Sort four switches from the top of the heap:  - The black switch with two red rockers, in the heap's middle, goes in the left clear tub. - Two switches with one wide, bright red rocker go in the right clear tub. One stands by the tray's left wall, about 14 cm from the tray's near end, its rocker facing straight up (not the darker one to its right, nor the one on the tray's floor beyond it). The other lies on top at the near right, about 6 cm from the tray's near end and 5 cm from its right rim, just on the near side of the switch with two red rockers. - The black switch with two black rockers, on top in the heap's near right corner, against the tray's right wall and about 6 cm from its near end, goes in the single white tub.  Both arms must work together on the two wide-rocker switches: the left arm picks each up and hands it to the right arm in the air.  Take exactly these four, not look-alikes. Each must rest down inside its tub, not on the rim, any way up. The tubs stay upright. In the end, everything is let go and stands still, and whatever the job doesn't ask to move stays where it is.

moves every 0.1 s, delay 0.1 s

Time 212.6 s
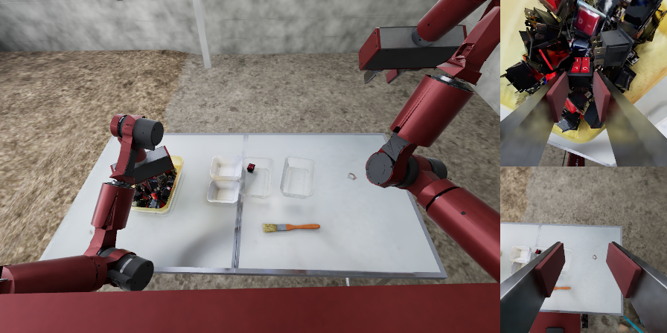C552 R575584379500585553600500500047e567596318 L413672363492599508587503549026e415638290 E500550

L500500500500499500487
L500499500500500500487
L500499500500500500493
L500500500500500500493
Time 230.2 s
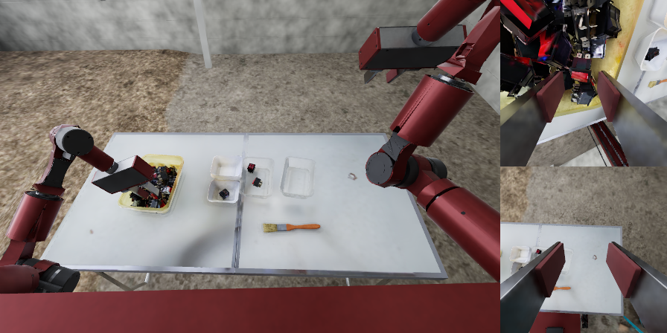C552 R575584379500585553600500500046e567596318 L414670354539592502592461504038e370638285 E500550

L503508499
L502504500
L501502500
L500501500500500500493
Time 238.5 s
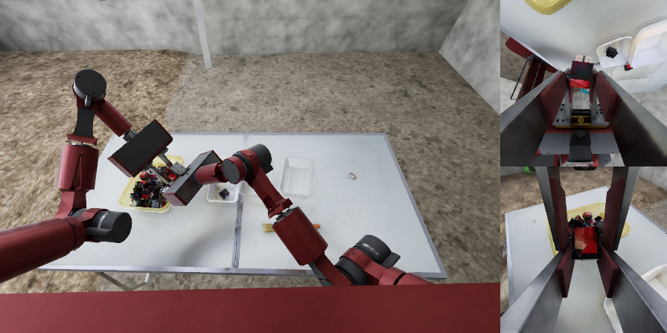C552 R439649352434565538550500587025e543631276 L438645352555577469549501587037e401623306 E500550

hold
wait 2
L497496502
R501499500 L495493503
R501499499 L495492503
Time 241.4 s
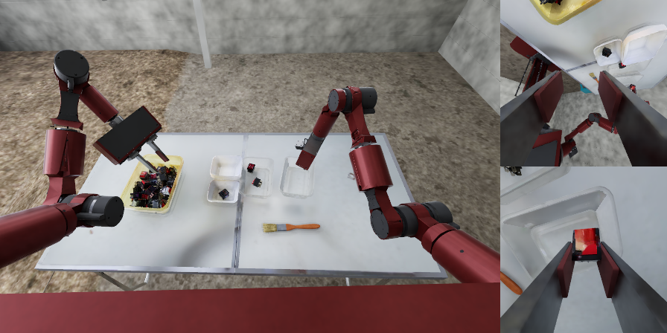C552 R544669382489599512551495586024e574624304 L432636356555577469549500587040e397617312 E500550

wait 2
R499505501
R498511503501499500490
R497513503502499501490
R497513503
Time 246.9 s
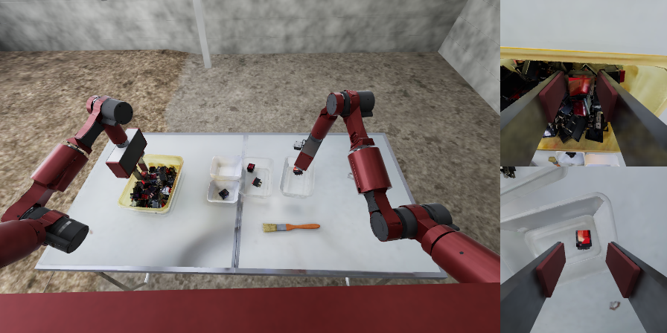C552 R542671384488598515550492586045e574625303 L397676378504600496509503600031e377619307 E500550

L500499500500500500487
L500500500500500500493
L500500500500500500493
L500494500500500500493
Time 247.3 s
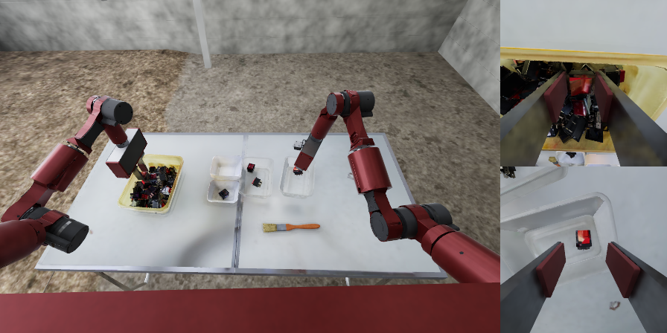C552 R542671384488598515550492586045e574625303 L397676378504600496509503600030e377619307 E500550

L500488500
L500475500
L500464500
L509464495499503494490
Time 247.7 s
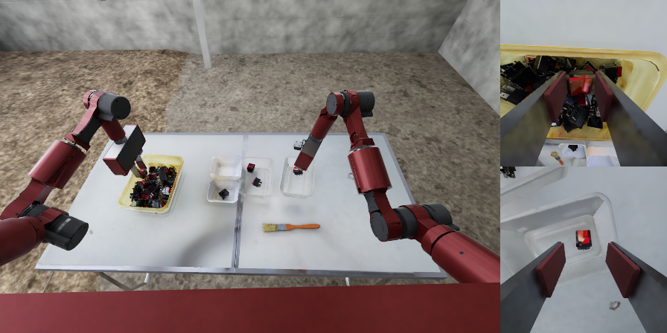C552 R542671384488598515550492586045e574625303 L398669378504600495510504599030e377618308 E500550

L517470489497507488490
L525473484496509486490
L531473480496509486490
L533473479497509486490
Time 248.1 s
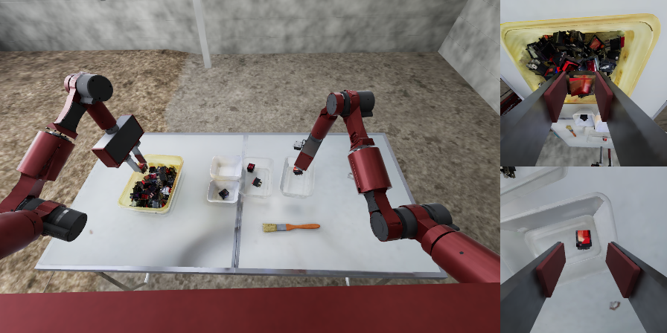C552 R542671384488598515550492586045e574625303 L405656372520598490520506598030e377615310 E500550

L533473479497508486490
L533473478496508486490
L533473478496509486490
L533473479496509486490
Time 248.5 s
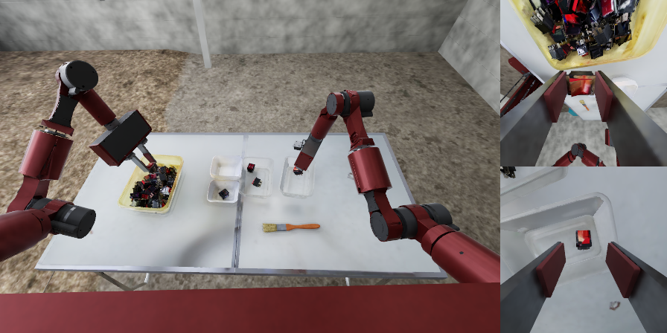C552 R542671384488598515550492586045e574625303 L421644362540590480535505593030e382616310 E500550

L533473479497509486490
L533473478497509485490
L533473478496508485490
L519484488498505492490
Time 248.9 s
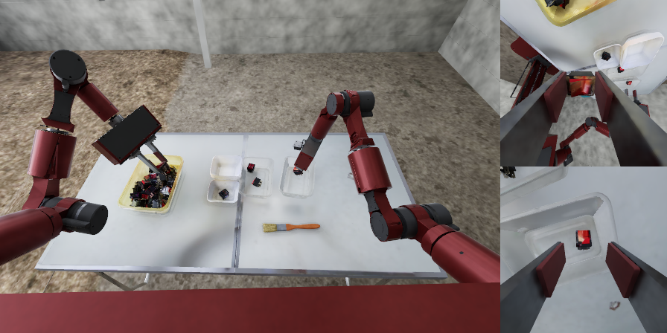C552 R542671384488598515550492586045e574625303 L435632353555578469547501588030e388617311 E500550

L505495497
hold
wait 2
R489497500501500501500e496500499
R461491500506501505500e487502493
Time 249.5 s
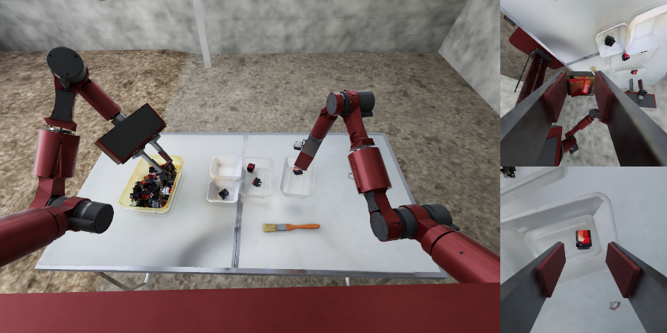C552 R541670384488598515550493586045e572625302 L437631352556577468549500587030e391617311 E500550

R423480496511500510500e475505486
R390468486514499515500e464506480
R369454471515499520500e458505474
R360442454513497524500e457504471
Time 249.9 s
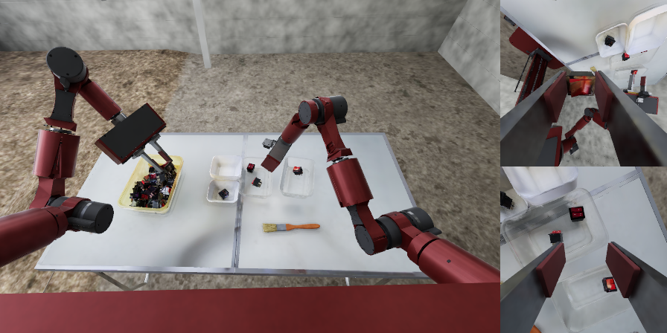C552 R499658379468589534554487583045e561627295 L437631352556577468549500587030e391617311 E500550

R365434440510495527500e459501471
R384435433506495526500e465500472
R412444439503495521500e472498478
R448463459501496513500e483498486
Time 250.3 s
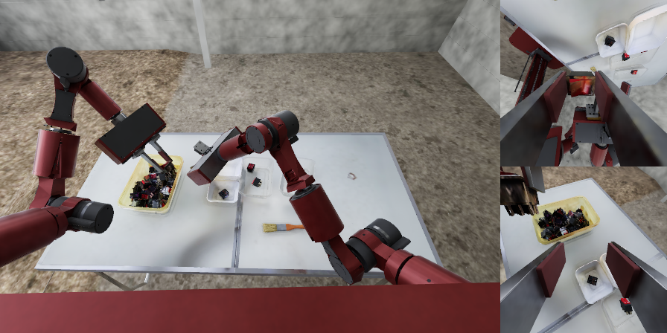C552 R450632353437568539551498586045e547628285 L437631352556577468549500587030e391617311 E500550

R481485483500498505500e494499494
R497498497
hold
hold
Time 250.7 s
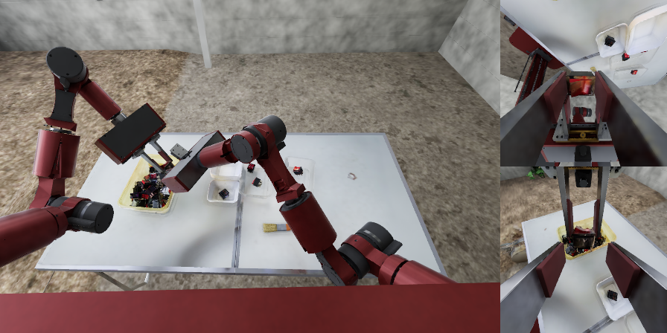C552 R445628349434564538550500587045e544627282 L437631352556577468549500587030e391617311 E500550

hold
R496504501
R492508503
R493507502
R493506503
R491508505
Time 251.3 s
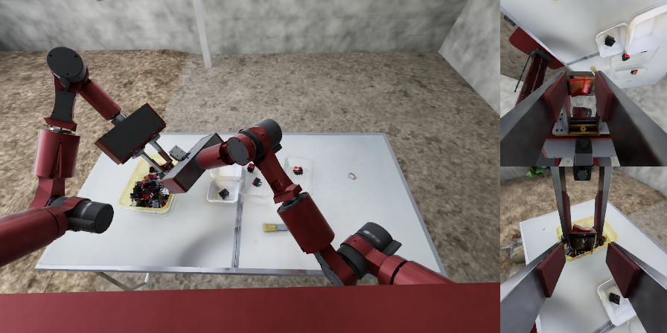C552 R443631350434565538550501586045e543627282 L437631352556577468549500587030e391617311 E500550

R493507504
R494505503
R494505503
R497502502501500500493
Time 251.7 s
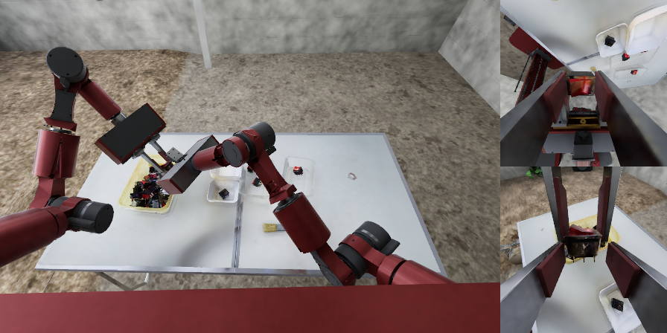C552 R440634352434565538550501586045e542627282 L437631352556577468549500587030e391617311 E500550

R499500500500500500493
R500500500500500500487
R500500500500500500487
R500499500500500500487
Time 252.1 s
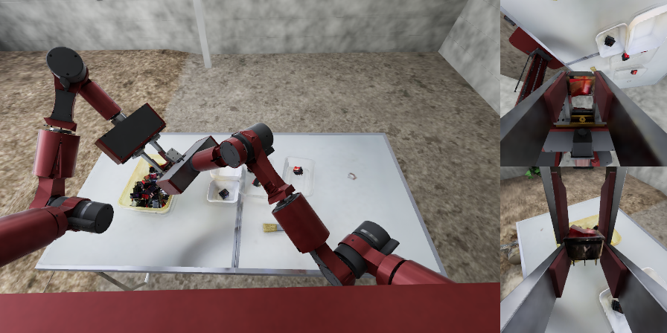C552 R439635352434565538550501587029e542626282 L437631352556577468549500587030e391617311 E500550

R500499500500500500487
R500500500500500500487
R500500500500500500493
R500500500500500500493
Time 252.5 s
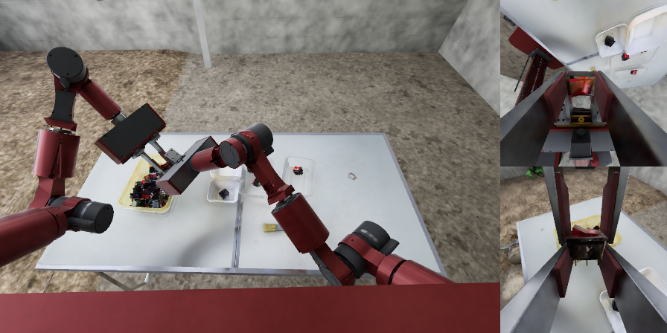C552 R439635351434565538550501587028e542626282 L437631352556577468549500587030e391617311 E500550

R500499500500500500493 L500500500500500500514
L500500500500500500512
hold
hold
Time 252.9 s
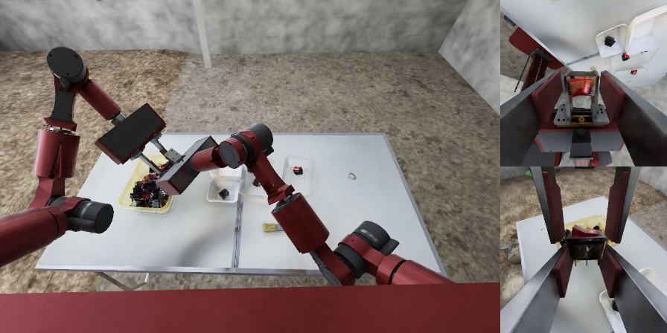C552 R439635352434565538550501587028e542626282 L437631352556577468549500587042e391617311 E500550

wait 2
L497496502
R501499500 L495493503
R501498499 L495492503
R501499499 L496493503
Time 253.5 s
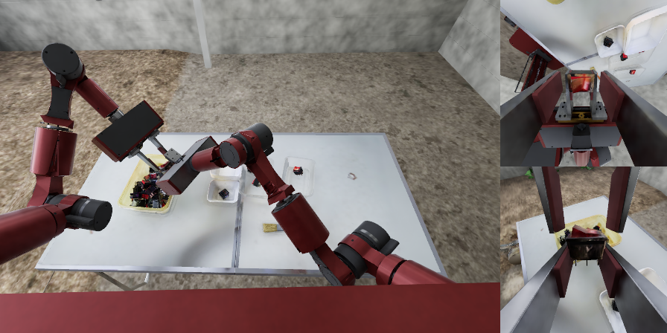C552 R439634351434565538550500587028e542626282 L436629353556577469549500587042e390615312 E500550

R501499499 L496494502
R508492495 L490487505
R515485492 L484478509
R510490495 L490484507
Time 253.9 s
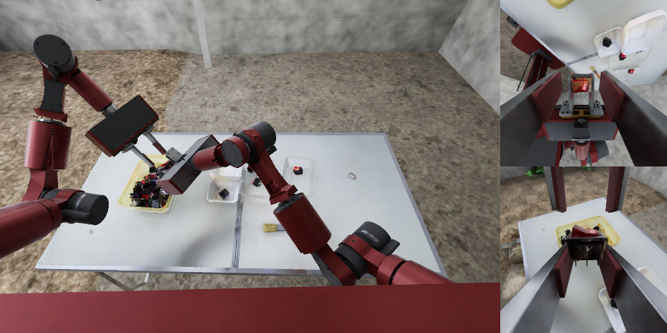C552 R441632350434564538550500587028e543627282 L432625355556577469549500587042e388613314 E500550

R503498499 L497495502
hold
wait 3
R512509507500500497490e504501503
R544534525498501487490e515502511
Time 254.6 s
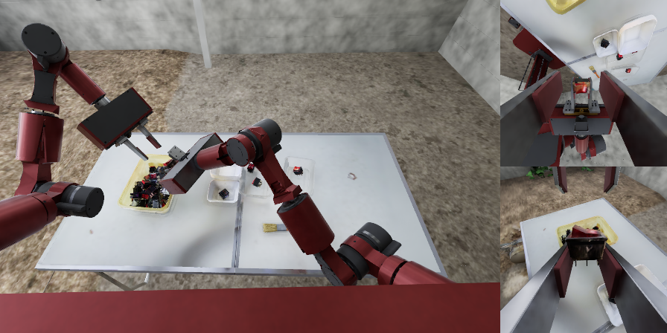C552 R445631350434565538550499587028e546628284 L430622356556577469549500587042e387609316 E500550

R586561543494503477490e529503522
R623573550490503471490e541503528
R647572543485503469490e548501531
R651558528482502472490e550498530
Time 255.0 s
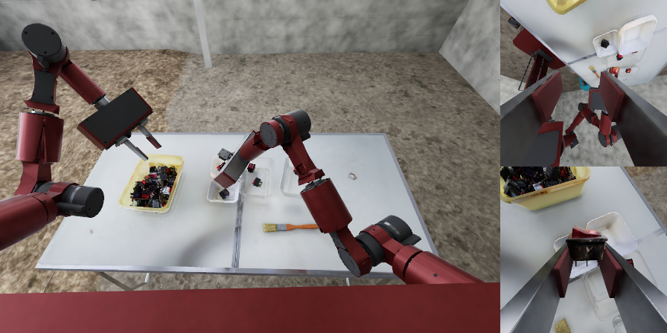C552 R492660368467590528550492586028e559629292 L430622356556577469549500587042e387609316 E500550

R639541513481502477490e547496526
R610525502483502484490e539496519
R566510498489501492490e524496511
R526502499496501497490e510498505
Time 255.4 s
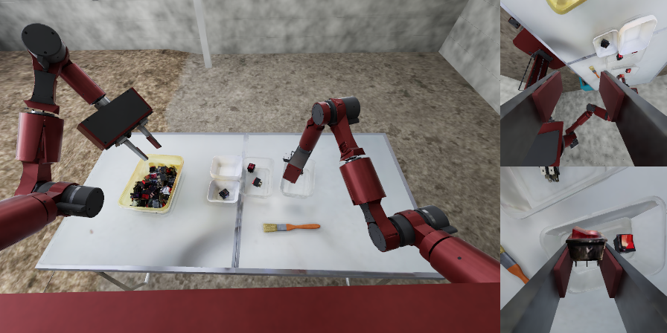C552 R538672371491599506551499586028e574628300 L430622356556577469549500587042e387609316 E500550

R505500500
hold
hold
hold
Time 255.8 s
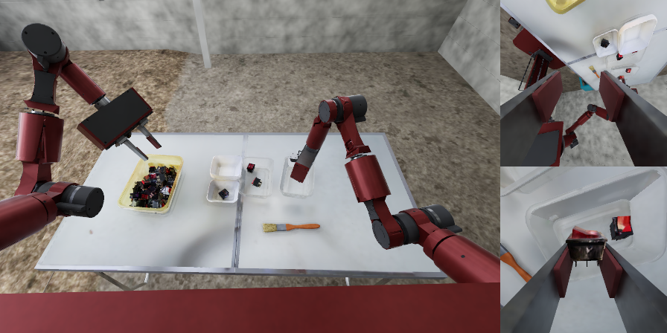C552 R539672371492599505550500586028e576628300 L430622356556577469549500587042e387609316 E500550

R499505499
R498512498
R499514498
R499514498
R499513497
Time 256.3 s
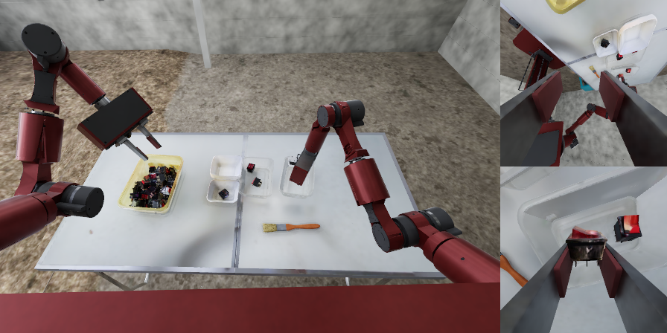C552 R538677370492599506550499586028e576630299 L430622356556577469549500587042e387609316 E500550

R499513498
R500514500
R500514500
R500510499
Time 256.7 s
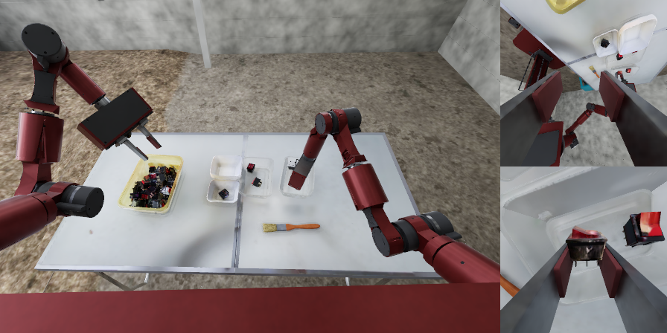C552 R538683370491599506551500586028e576631297 L430622356556577469549500587042e387609316 E500550

R500509499
R500510500
R500507500500500500514
R500502500500500500512
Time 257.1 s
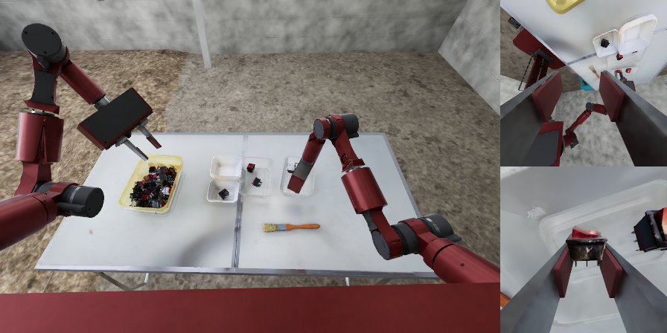C552 R538686370491599505551500586035e576632296 L430622356556577469549500587042e387609316 E500550

hold
hold
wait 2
R500492500
R500485500
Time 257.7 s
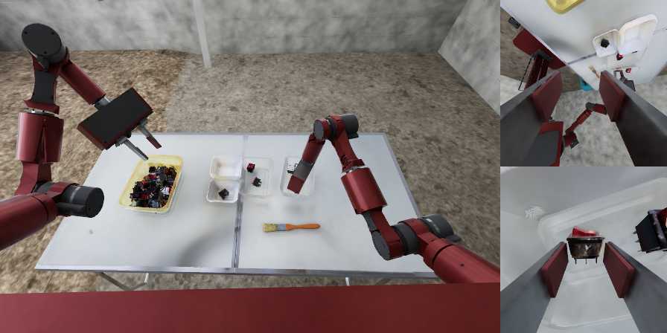C552 R538686369491599505551500586040e576632297 L430622356556577469549500587042e387609316 E500550

R500472500
R500462501
R500453501
R500448500
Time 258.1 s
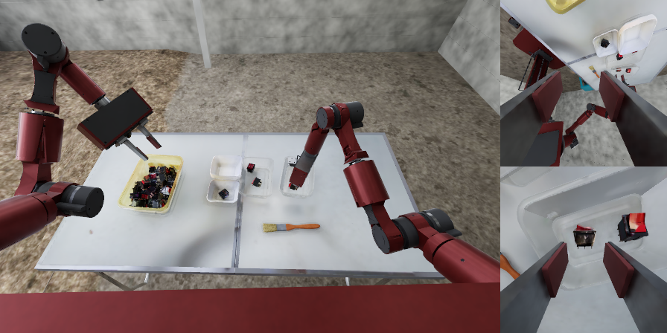C552 R539674369492600505550500586039e576629299 L430622356556577469549500587042e387609316 E500550

R500468501
R499491501
hold
hold
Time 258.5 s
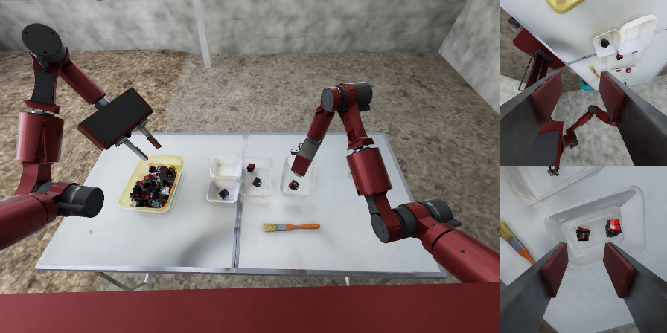C552 R538663370492599506550499586039e575625303 L430622356556577469549500587042e387609316 E500550

hold
hold
hold
hold
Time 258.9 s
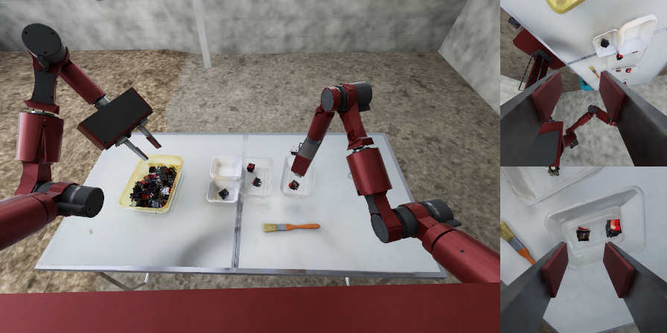C553 R538663370492599506550499586039e575625303 L430622356556577469549500587042e387609316 E500550

hold
hold
hold
hold
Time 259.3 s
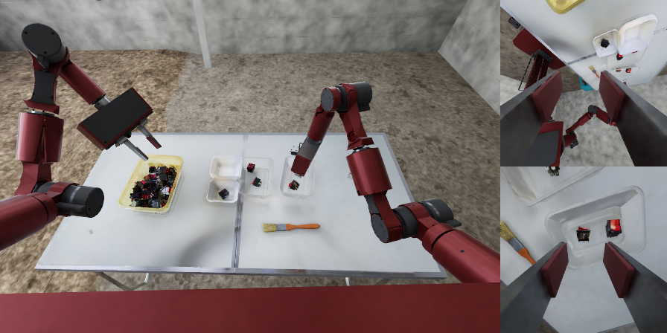C553 R538663370492599506550499586039e575625303 L430622356556577469549500587042e387609316 E500550

hold
hold
hold
hold
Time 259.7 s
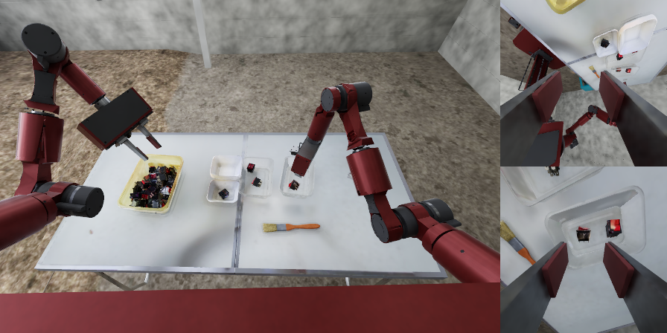C553 R538663370492599506551499586039e575625303 L430622356556577469549500587042e387609316 E500550

done
